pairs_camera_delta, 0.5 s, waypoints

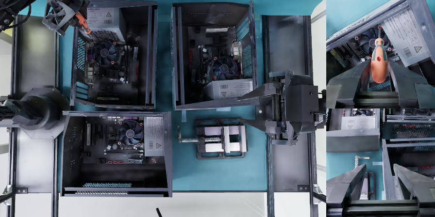R 192 2 476, -72 4 69, -1 -100 5, 42. L -240 -257 588, -5 5 100, 50 -86 7, 22. Camera 830, 2 -5 -100

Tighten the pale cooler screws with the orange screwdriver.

R: position x=+0 y=+0 z=+0 rotation rx=+0.0 ry=+0.1 rz=-0.1 grip=+1 | L: position x=-2 y=-1 z=+5 rotation rx=+0.1 ry=+0.1 rz=-0.5 grip=-22
